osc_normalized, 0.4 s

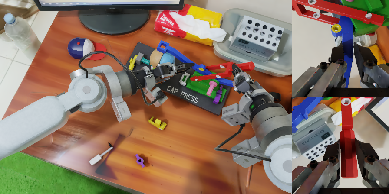R 573 -121 214, 76 32 -57, 7 82 57, 20. L 582 -11 136, 63 -75 -21, 3 29 -96, 16. Camera 240 4 842, 29 10 -95, 32 -95 0

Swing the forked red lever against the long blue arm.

[-0.011, -0.110, -0.099, 0.262, -0.032, 0.002, 1.00, 0.000, 0.000, 0.000, 0.000, 0.000, 0.000, 1.00]
